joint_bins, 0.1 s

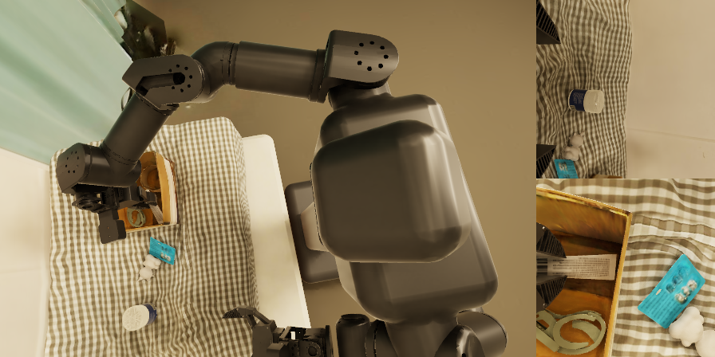R joints -94 -19 116 -59 -30 26 77, 533 -149 101, -24 5 -97, 97 13 -23, 17. L joints 46 12 7 -148 12 22 -3, 366 229 177, 96 -15 -24, -15 -99 1, 94. Camera 208 31 953, -4 -22 -97, -99 17 0

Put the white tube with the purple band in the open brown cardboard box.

129 128 128 128 128 128 127 13 128 128 128 128 128 128 128 255
